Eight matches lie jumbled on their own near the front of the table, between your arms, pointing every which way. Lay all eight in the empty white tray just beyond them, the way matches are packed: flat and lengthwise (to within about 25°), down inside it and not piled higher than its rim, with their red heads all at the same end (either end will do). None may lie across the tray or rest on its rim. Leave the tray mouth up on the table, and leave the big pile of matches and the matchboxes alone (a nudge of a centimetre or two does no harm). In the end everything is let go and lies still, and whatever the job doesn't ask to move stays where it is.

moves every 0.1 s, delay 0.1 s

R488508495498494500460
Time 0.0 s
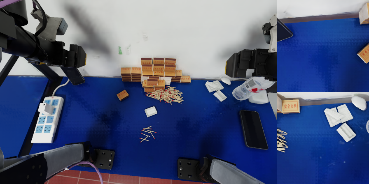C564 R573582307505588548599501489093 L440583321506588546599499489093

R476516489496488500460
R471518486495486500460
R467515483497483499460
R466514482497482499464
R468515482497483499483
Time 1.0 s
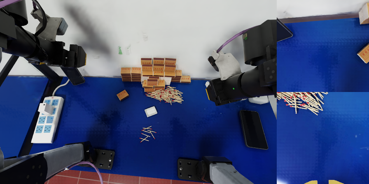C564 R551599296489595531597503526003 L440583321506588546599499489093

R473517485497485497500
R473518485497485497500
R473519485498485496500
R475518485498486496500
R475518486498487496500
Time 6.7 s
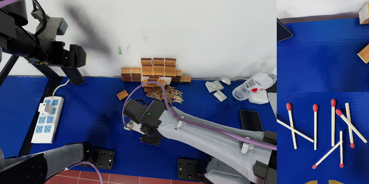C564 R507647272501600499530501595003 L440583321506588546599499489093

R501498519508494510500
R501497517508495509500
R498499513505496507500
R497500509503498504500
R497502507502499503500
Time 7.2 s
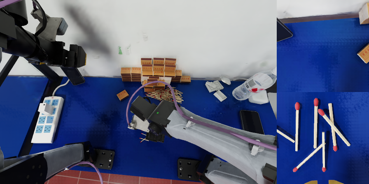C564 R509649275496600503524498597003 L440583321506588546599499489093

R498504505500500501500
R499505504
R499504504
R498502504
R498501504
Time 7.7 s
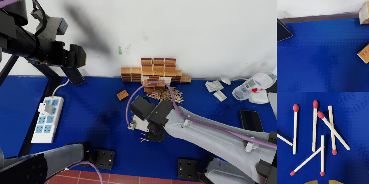C564 R509650276496600503522498598003 L440583321506588546599499489093

R499501504
R499501504
R499501504
R499501504
R499501504
R499501504
R499501504
R499501504
R499500503
R499500502
hold
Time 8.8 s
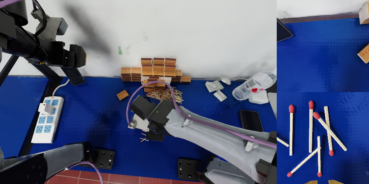C564 R509650276495600503523498597003 L440583321506588546599499489093

hold
hold
R501506501498501498507
R501510501496501496507
R501513501495501495500
R499507502497501497500
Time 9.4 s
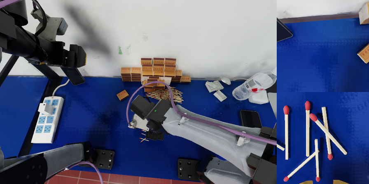C564 R509653276498600501524499597010 L440583321506588546599499489093

R497502503
R497501503500500500500
R497503502499500499500
R499505501498500498500
R500505500497500497500
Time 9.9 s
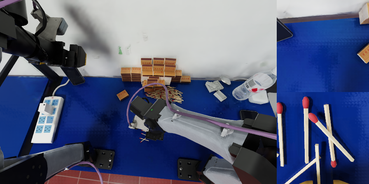C564 R510656276502600498524502597010 L440583321506588546599499489093

R499503501
R499503501
R499503501
R499503501
R499503501
R499503501
R499503501
R499503501
R499503501
R499503501499500499490
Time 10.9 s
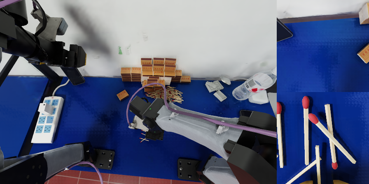C564 R510656276504600497524502597010 L440583321506588546599499489093

R499503501499500499490
R499503499
R499503498
R499503498
R499493498
R499483498
R499481499498508499500
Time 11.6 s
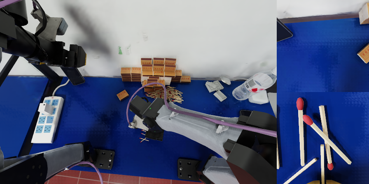C564 R510656277504600497524502597000 L440583321506588546599499489093

R498481500498516498500
R500484499497523497500
R501485498496528496500
R501487498496530496500
R501489497495531496500
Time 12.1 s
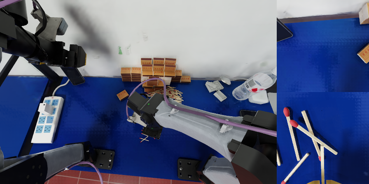C564 R509652278504600497541501591000 L440583321506588546599499489093

R501490497494532496500
R500490497494532496500
R499490497493532497500
R498490497493532497500
R498490497493532498500
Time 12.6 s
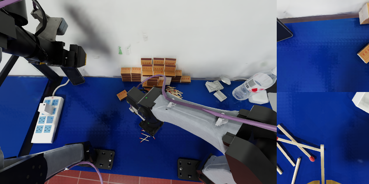C564 R508650281505600493570501572000 L440583321506588546599499489093

R498490497493532498500
R498490496493532498500
R498490497492532498500
R497491497492531498500
R497491497492531498500
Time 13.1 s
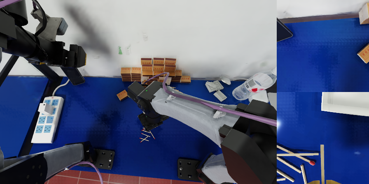C564 R507649283503599488590503543000 L440583321506588546599499489093

R497491497492531499500
R496491497492532499500
R496491498492532499500
R495491498492532500500
R495491498491532500500
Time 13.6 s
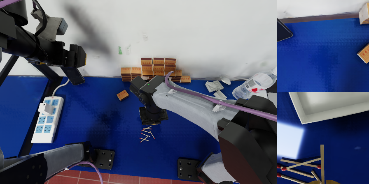C564 R506648285497599484600504509000 L440583321506588546599499489093

R495491498491531500500
R494491499492531501500
R494492499492531501500
R494492500493532501500
R493493501493532502500
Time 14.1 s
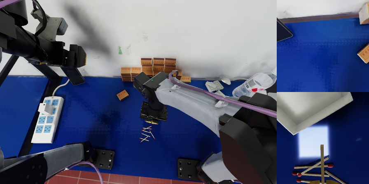C564 R506647287490598480596504473000 L440583321506588546599499489093

R492493503494532503500
R491493504495531504500
R491493503495531504500
R491494502496531505500
R492493502496532505500
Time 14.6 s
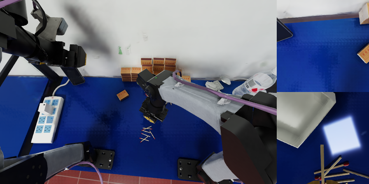C564 R505647289482596480581503442000 L440583321506588546599499489093

R492491503497532506500
R491489505498532506500
R490489506498532506500
R490490506498531507500
R491491506499531507500
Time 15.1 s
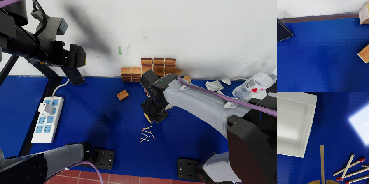C564 R504648291474595486555503417000 L440583321506588546599499489093

R493494507499523506500
R493496509499515504500
R494497510498509503500
R495499507497505502500
R496501507497503502500
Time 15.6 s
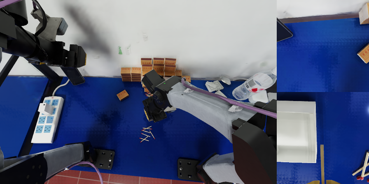C564 R504649293470595491537503407000 L440583321506588546599499489093

R494501509498502502500
R494499510498501502500
R493497508
R493495506499501503500
R493493503500500503500
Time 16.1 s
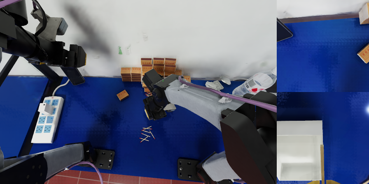C564 R504652295471595489535500406000 L440583321506588546599499489093

R493493503500500503500
R493493503500500503500
R494493503499500503500
R494493503499500503500
R493493503499500503500
R494494502
R494494501
R494494501
R494494501
R494494501
R494494501
R495495501
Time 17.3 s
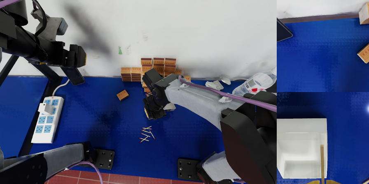C564 R504651296470595490535501406000 L440583321506588546599499489093

R497497499
R500499498
R501500497
R501500497
R502500497
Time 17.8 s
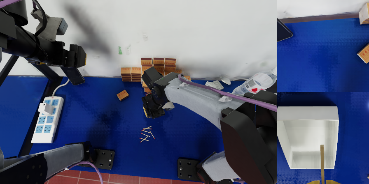C564 R502650296468594490535502406000 L440583321506588546599499489093

R502500497
R502500497
R502500497
R502500497
R502500497
R502500498
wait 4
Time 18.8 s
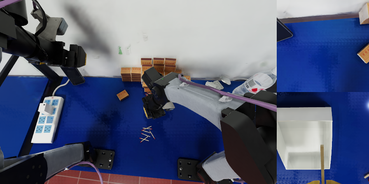C564 R503650296468594489535500406000 L440583321506588546599499489093

R501502504
R502504507
R502506509
R502506509
R501505509
R500504510501499500500
R500504510
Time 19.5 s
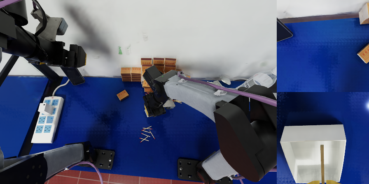C564 R504652299469594488534499406000 L440583321506588546599499489093

R500503507
R500502504
R500501502
R499501502
R499501502
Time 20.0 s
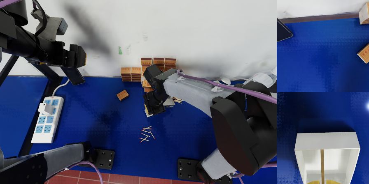C564 R504653300469594487535499406000 L440583321506588546599499489093

R499501502
R499501502
R499501502
R499501502
R499501502
R499500502
R499500502
R499500502
R499500502
R499500502
R499500502
R499500502
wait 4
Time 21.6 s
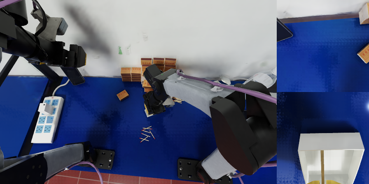C564 R504653301469594488535500406000 L440583321506588546599499489093

hold
hold
R501490500500500499514
R501480500500500499506
R497479485502496496500
R495481468504493493500
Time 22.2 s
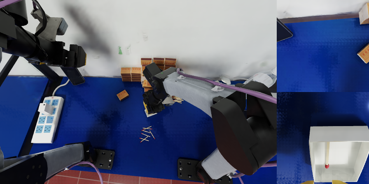C564 R503651302468594489535501406005 L440583321506588546599499489093

R495484456506491490500
R496488449507491489500
R500493450508493487500
R503497454508495487500
R504499459509496488500
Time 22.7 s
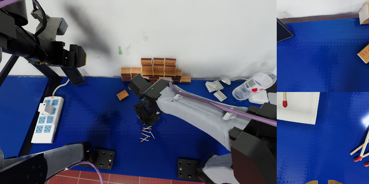C564 R496646287476597494551507414003 L440583321506588546599499489093

R506500466509497489500
R507500472509498491500
R507500479508499492500
R508499483508500493500
R508499488507501495500
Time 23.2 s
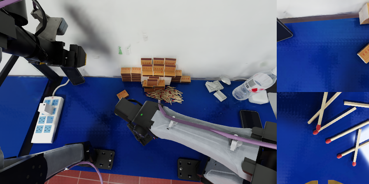C564 R493646274485599500560509421003 L440583321506588546599499489093

R511502492505502495500
R512504496503503494500
R512506498502503494500
R511508497501503494500
R512510496500502493500
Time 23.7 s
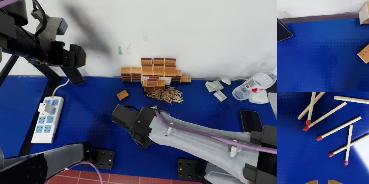C564 R493647272488599502561510421003 L440583321506588546599499489093

R512511496500502492500
R512510496500501493500
R511507497500501494500
R510505497501501495500
R510504497501501495500
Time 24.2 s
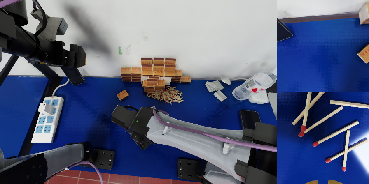C564 R494649272490599501560507421003 L440583321506588546599499489093

R510504497501501495500
R510504497501501495500
R510504497501501495500
R510504497501501495500
R510504497500501495500
R509504497500501496500
R508503497500501497500
R506502497
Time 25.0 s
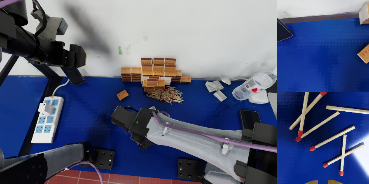C564 R495649272492600503560507421003 L440583321506588546599499489093

R505501497
R504501498
R504501498
R504500498
R503500498
R503500498
R503500498
R503500498
R503500498
R503500499
R503500499
R503500499
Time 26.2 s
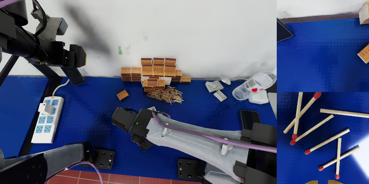C564 R496650271494600503560506420003 L440583321506588546599499489093

R502500499
R502500499
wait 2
R506504500498501498512
R509508500498501496512
R511511500497502495506
R509510499497501495500
